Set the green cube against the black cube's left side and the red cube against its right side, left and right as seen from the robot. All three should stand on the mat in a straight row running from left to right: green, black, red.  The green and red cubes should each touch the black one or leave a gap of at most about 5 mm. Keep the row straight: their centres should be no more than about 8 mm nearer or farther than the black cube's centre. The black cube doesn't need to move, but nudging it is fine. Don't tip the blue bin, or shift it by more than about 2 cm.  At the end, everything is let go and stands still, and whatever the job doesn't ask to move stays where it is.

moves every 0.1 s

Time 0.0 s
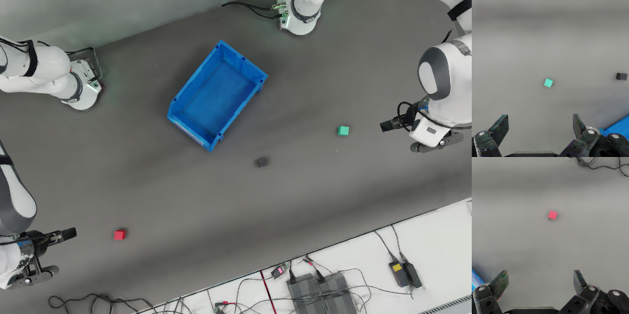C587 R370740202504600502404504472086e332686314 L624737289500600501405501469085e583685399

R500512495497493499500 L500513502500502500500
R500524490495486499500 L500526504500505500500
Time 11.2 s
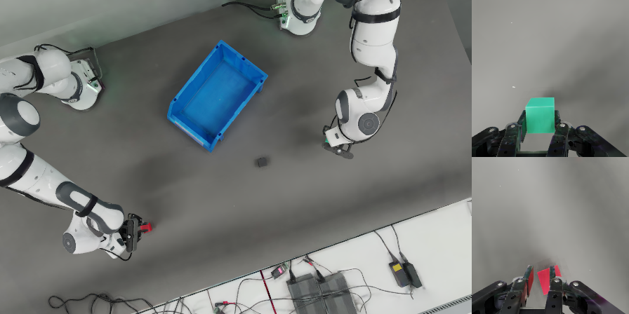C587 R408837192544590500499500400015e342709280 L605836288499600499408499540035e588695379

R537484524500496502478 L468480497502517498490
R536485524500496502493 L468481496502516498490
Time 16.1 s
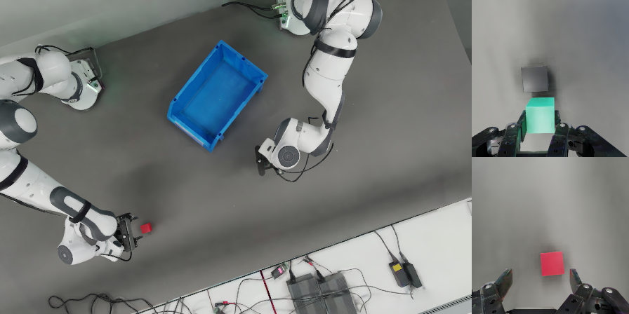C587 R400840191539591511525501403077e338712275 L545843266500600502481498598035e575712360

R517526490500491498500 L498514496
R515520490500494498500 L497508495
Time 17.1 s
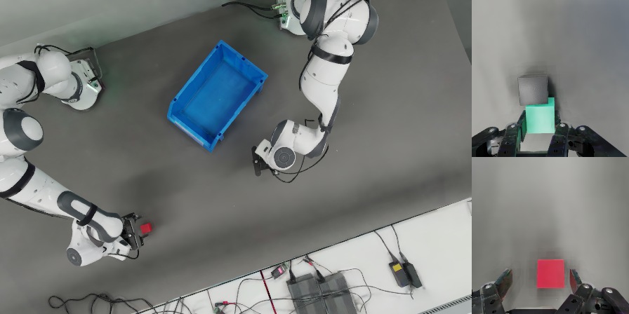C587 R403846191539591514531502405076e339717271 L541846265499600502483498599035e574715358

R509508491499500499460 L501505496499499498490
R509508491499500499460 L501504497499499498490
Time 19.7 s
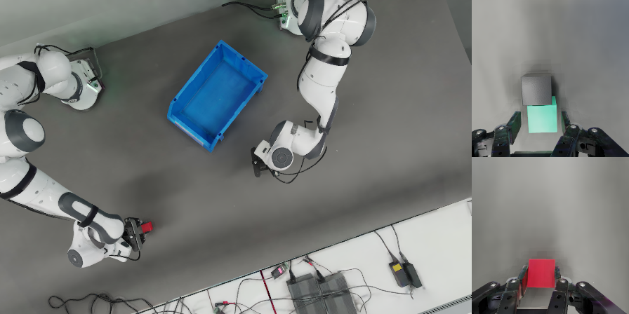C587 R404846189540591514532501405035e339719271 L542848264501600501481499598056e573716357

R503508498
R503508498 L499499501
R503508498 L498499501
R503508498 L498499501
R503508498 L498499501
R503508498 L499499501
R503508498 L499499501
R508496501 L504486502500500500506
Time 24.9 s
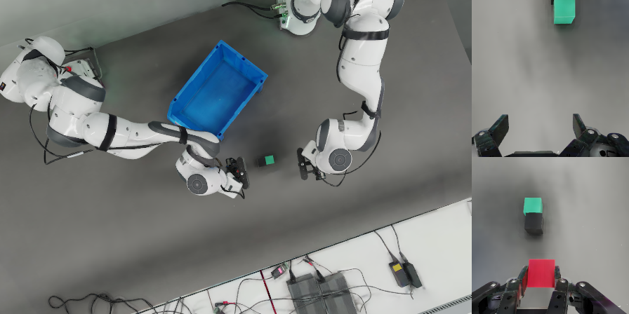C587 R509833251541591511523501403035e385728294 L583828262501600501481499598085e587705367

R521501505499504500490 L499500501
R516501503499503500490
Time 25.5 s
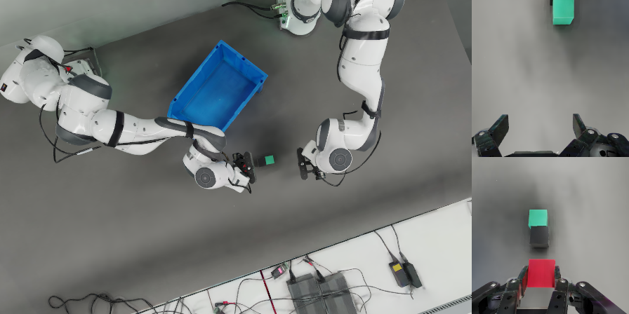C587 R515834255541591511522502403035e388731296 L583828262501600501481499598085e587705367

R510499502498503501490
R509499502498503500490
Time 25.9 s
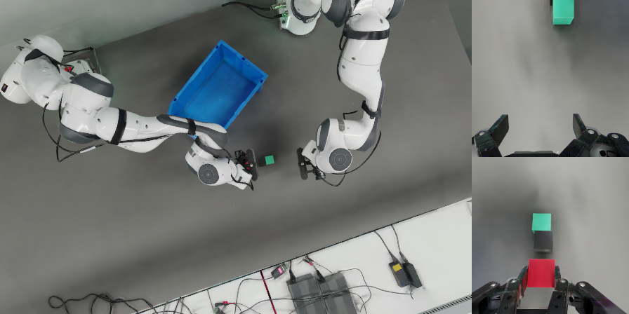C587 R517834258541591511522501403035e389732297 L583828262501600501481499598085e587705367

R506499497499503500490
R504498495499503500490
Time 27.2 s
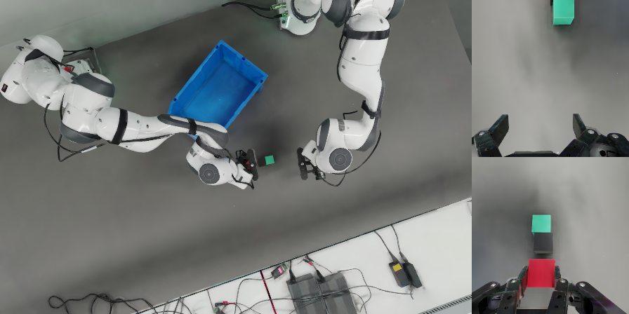C587 R518835258541591510521502402035e390733297 L583828262501600501481499598085e587705367

R502497496
R502498497
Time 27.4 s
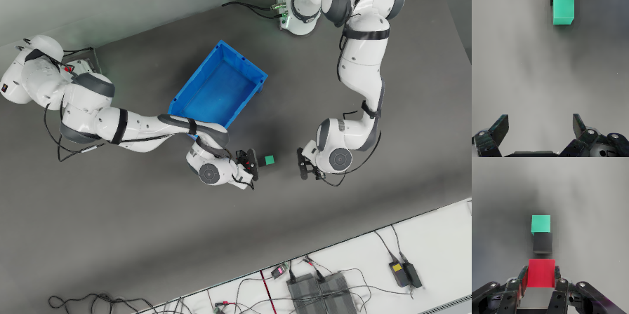C587 R518835258541591510521501402035e390733297 L583828262501600501481499598085e587705367

R502498497
R502498497
R502498497
R502498497
R502498497
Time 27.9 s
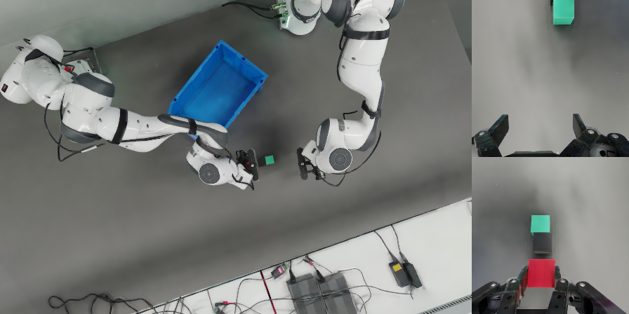C587 R518834257541591510521501402035e390733297 L583828262501600501481499598085e587705367

R502498497
R502499498
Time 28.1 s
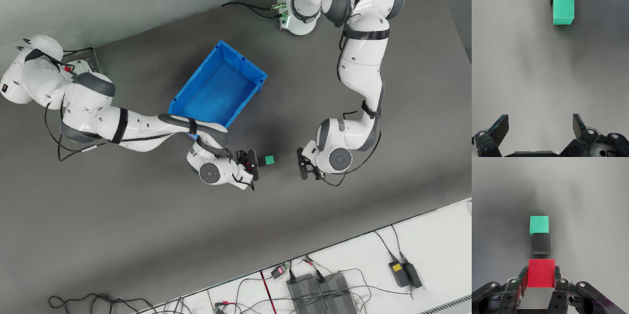C587 R518834257541591509520501402035e390733298 L583828262501600501481499598085e587705367

hold
hold
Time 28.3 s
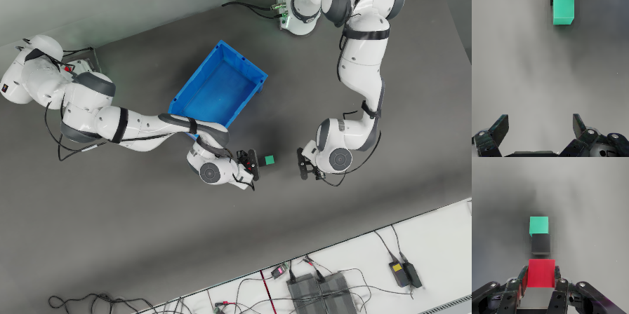C587 R518834257541591509520501402035e390733298 L583828262501600501481499598085e587705367

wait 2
R501510501499498500490
R503518503499497500490
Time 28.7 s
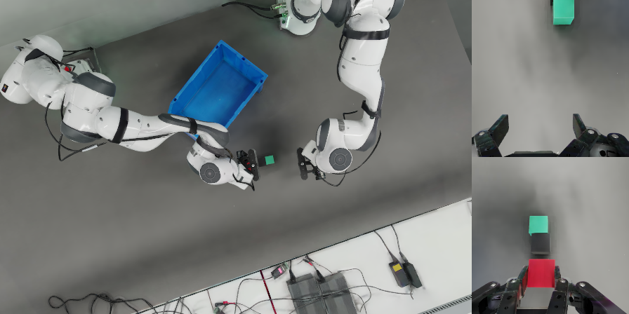C587 R518835257541591509520500402035e391734298 L583828262501600501481499598085e587705367

R503518503
R504519503500496499490
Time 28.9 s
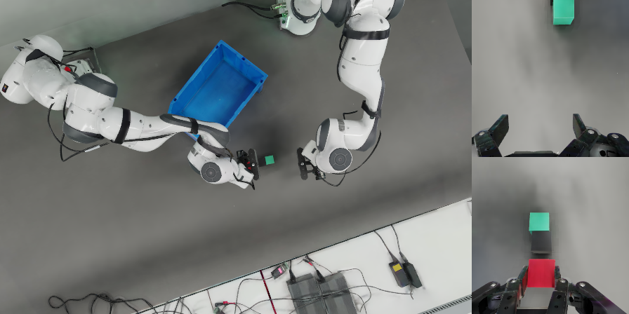C587 R518838258540591509521500402035e391735298 L583828262501600501481499598085e587705367

R505518502500495499490
R505514502500495499490
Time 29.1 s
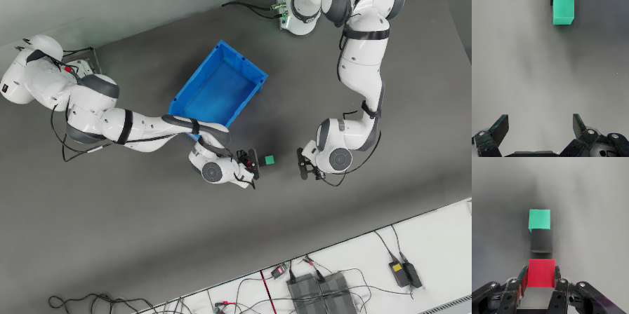C587 R518841258540591509522500402035e392737297 L583828262501600501481499598085e587705367

R507510502500496499490
R508507503500497499490
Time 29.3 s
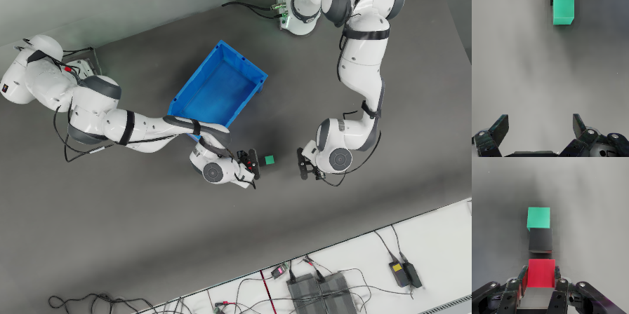C587 R519843258540591509522500403035e393739297 L583828262501600501481499598085e587705367

R507503504500497498490
R507501504501497499490
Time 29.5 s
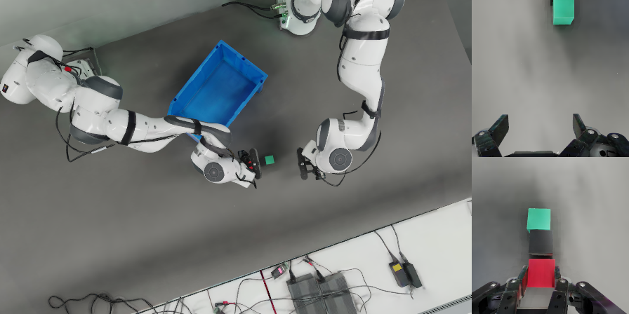C587 R520844258540591509523500403035e393741297 L583828262501600501481499598085e587705367

R507501503501497499490
R508500503
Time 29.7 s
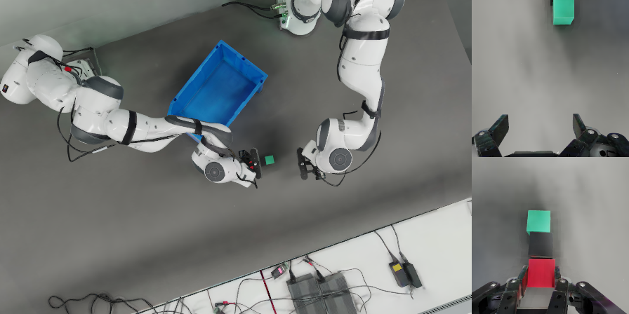C587 R521844258540591509523500403035e394742298 L583828262501600501481499598085e587705367

R507501503
R505502504
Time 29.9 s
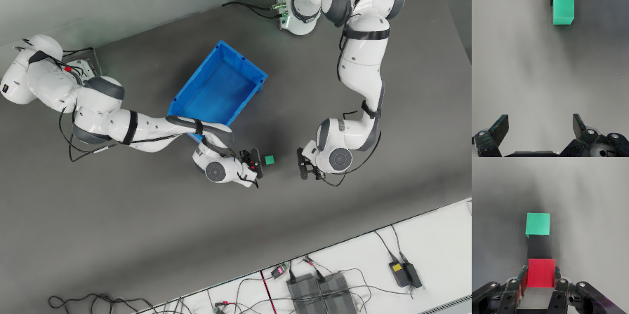C587 R522845258541591509523499403035e394743298 L583828262501600501481499598085e587705367

R503502504
R501502503
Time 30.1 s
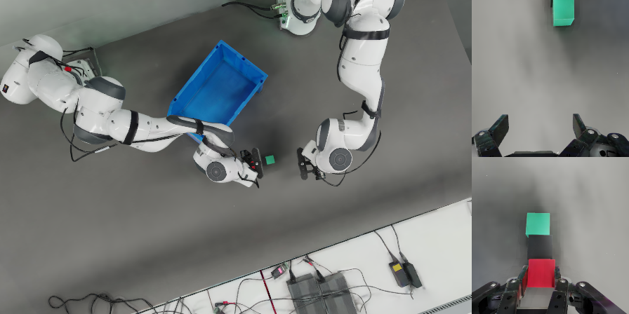C587 R523845258541591509523499403035e394744298 L583828262501600501481499598085e587705367

R500502503
R499501503
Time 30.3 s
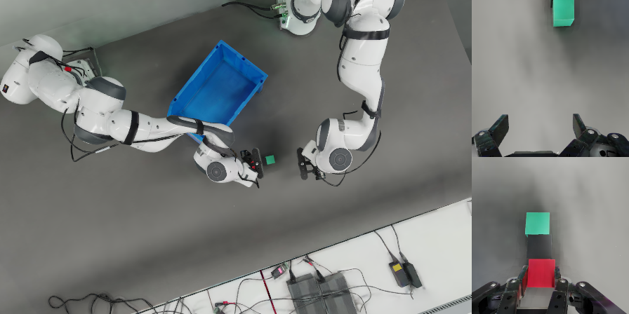C587 R523846258541591509523499403035e395744298 L583828262501600501481499598085e587705367

R499501503
R499500504
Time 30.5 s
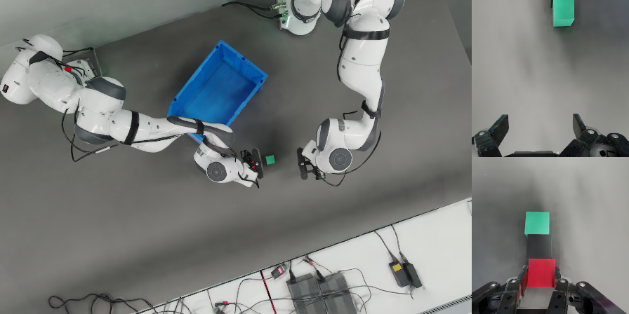C587 R523846258541591509523499403035e395744298 L583828262501600501481499598085e587705367

R499499504
R499499504
R499499504
R499499504
R499499504
R499499504
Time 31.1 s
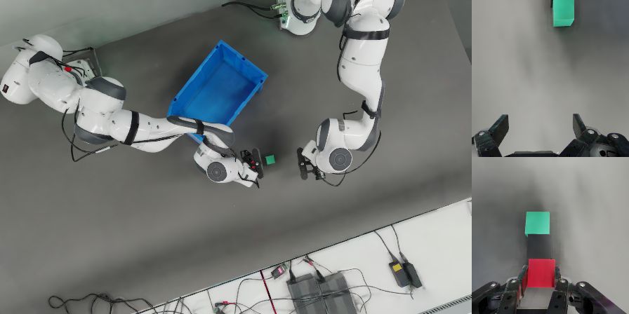C587 R523846258540591509523499403035e395744298 L583828262501600501481499598085e587705367

R499499503
R500499502
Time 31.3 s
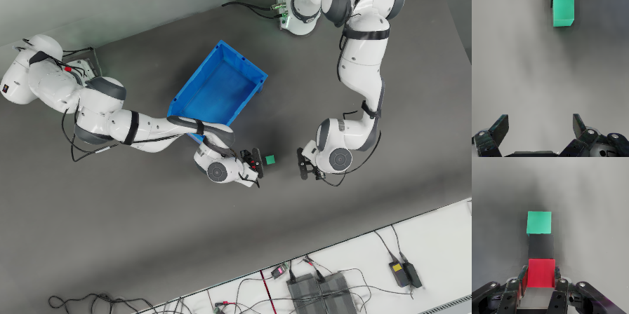C587 R523846259540591510524500403035e395744298 L583828262501600501481499598085e587705367

hold
hold
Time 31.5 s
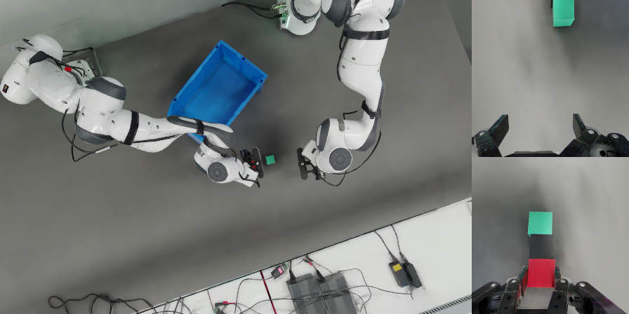C587 R523846259540591510525500403035e395744298 L583828262501600501481499598085e587705367

hold
hold
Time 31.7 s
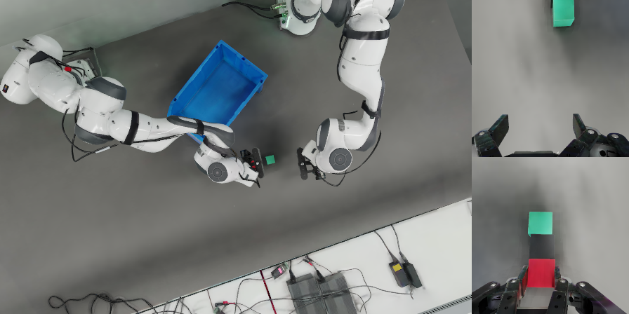C587 R523846259540591510525500403035e395745298 L583828262501600501481499598085e587705367

R499500500501500499522
R499500500501500499522
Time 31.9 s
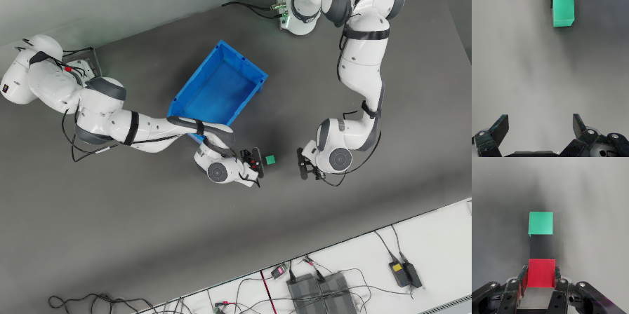C587 R523846259540591511525500403038e395745298 L583828262501600501481499598085e587705367

R499500500500500499522
R499500500500500500515
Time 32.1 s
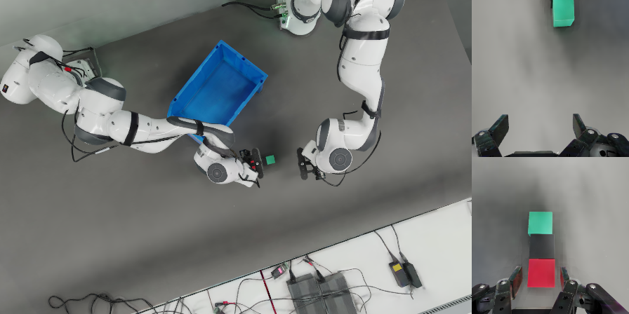C587 R523846259540591511525500403055e394745297 L583828262501600501481499598085e587705367

hold
hold
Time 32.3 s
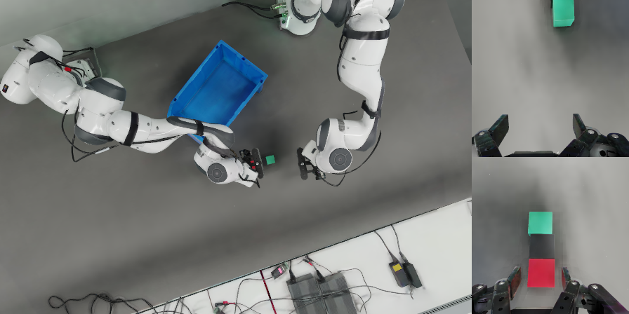C587 R523846259540591511525500403056e394745297 L583828262501600501481499598085e587705367

hold
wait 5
R493486499500501500529
